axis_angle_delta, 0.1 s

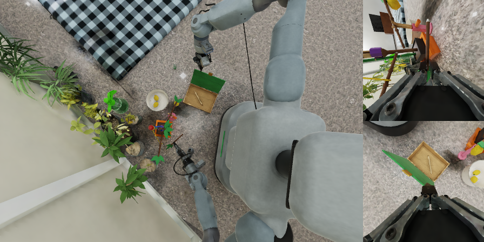R 232 -435 213, -13 37 -92, 86 50 8, 0. L 332 46 113, 61 -61 -51, -39 33 -86, 7. Camera 286 -44 1251, 2 -6 -100, -99 -15 -1

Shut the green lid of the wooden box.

right position: -0.9 -1.6 -0.1; rotation: 0.84 0.43 -0.31 1.6
left position: 0.0 0.0 0.0; rotation: -0.36 0.02 0.93 0.1; gripper: 0.0
